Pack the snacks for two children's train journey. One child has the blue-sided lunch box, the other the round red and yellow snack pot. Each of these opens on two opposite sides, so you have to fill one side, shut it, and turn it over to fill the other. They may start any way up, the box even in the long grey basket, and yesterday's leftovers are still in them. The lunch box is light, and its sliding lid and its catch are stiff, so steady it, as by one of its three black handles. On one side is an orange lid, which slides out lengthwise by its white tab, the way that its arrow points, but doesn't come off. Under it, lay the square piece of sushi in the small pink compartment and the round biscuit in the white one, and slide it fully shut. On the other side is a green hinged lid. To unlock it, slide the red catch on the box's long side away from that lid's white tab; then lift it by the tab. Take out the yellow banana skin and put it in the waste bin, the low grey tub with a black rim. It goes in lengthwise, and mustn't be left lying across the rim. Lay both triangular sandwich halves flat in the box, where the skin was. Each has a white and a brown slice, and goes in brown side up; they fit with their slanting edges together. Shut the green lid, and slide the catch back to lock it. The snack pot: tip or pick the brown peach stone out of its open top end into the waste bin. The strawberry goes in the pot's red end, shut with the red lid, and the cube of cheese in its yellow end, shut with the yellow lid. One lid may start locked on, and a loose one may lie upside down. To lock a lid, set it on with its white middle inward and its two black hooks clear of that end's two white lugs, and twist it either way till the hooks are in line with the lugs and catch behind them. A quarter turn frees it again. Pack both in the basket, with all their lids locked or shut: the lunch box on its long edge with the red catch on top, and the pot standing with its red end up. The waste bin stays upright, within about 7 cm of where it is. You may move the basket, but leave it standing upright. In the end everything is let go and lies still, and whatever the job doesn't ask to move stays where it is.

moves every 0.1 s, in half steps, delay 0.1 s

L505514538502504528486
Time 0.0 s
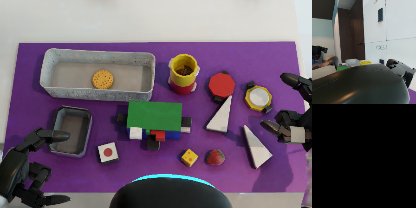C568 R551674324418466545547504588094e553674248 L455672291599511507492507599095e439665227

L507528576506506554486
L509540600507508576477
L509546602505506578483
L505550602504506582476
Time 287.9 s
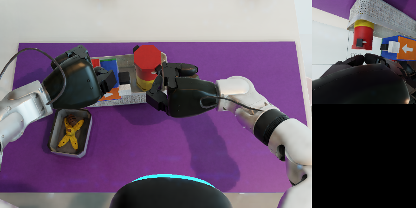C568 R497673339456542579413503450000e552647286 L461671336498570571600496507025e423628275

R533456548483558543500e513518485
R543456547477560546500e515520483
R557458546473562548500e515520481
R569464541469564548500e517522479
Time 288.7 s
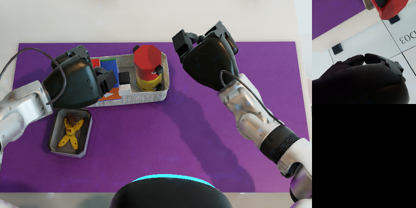C568 R520665353494561579417453530000e558654279 L461671336498570571600496507025e423628275

R590500494453554551500e516518471
R585506482453550551500e518516471
R578508471453544551500e518516469
R569510459453538549500e518514467
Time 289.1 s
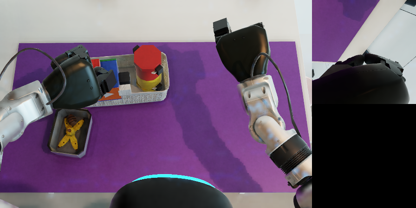C568 R534668351497579561445448565000e560657274 L461671336498570571600496507025e423628275

R561510450453532549500e518514467
R552506444455526547500e518510467
R542504439457522545500e516510467
R532500436461518543500e514508467
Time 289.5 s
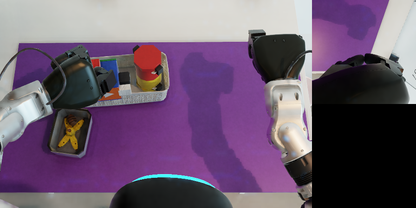C568 R545671342482591537474460588000e563659268 L461671336498570571600496507025e423628275

R525496434465512539500e514508467
R519492432466508534500e514506467
R514488435470504532500e512504469
R510488435474502528500e512502471
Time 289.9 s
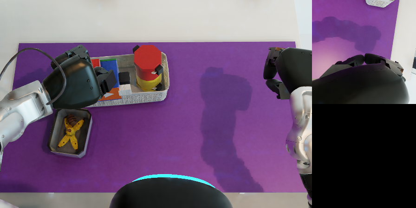C568 R550672329461591515490480597000e566660262 L461671336498570571600496507025e423628275

R506488437476500524500e510502471
R504486442479500519500e508502475
R500488448481498517500e506502477
R501490456485498513500e507500479
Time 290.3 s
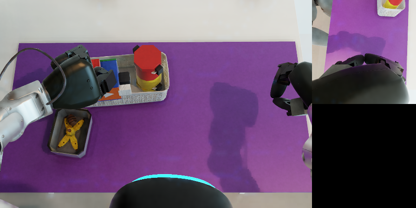C568 R551670319448586503493492599000e567661258 L461671336498570571600496507025e423628275

R501492462489498511500e505500484
R500494470490498507500e505500486
R501496480494498504500e503500490
R499500490e502500494
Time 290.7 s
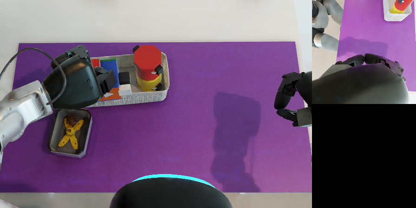C568 R551668315444583498492497600000e568661256 L461671336498570571600496507025e423628275

R500502494
R500504494
R500504494
R500504494
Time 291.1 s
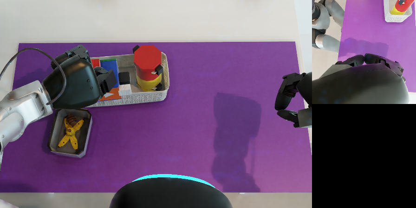C568 R551668314443582497492498600000e568661256 L461671336498570571600496507025e423628275

R500502496
hold
hold
hold
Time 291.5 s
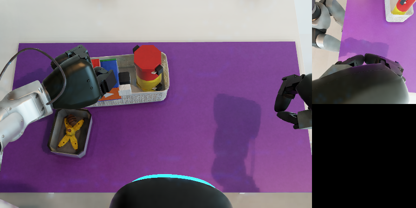C568 R551668314443582497492498600000e568661255 L461671336498570571600496507025e423628276

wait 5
L501500518
L502502536
L501500548502502502490
L496498552
L494498534
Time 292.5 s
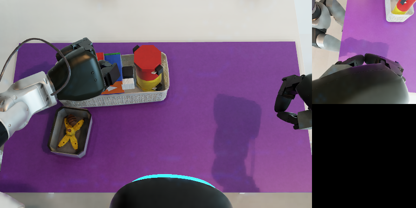C568 R551668314443582497492498600000e568661255 L463671342499570571600497505025e425630279

L495496518
L494494506
L498494504
L498494504
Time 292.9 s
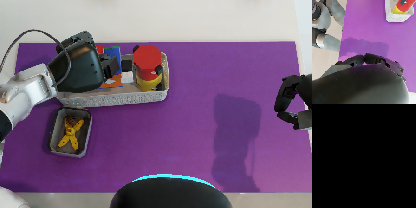C568 R551668314443582497492498600000e568661255 L462672344498570571600498505025e427630281

L500494504
L500496502
hold
hold
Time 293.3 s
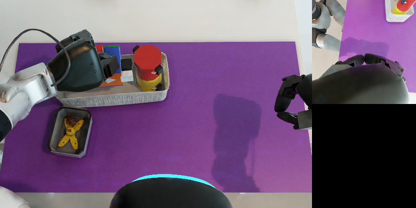C568 R551668314443582497492498600000e568661255 L462671344498570571600497505025e427631281

hold
L496512502
L494524504
L494540504
L494550500
L494556498
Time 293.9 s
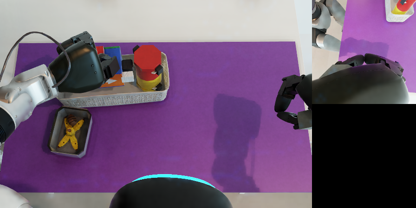C568 R551668314443582497492498600000e568661255 L462676345499570572600496505025e428634282

L494556498
L494554500
L494554498
L494542498
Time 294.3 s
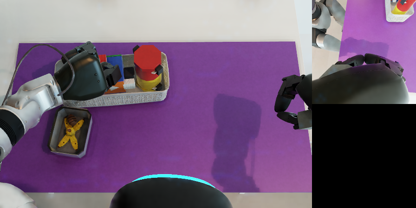C568 R551668314443582497492498600000e568661255 L462685345499570572600495505025e430638284

L494528498
L494516496
L496512494
L498510494498500502523
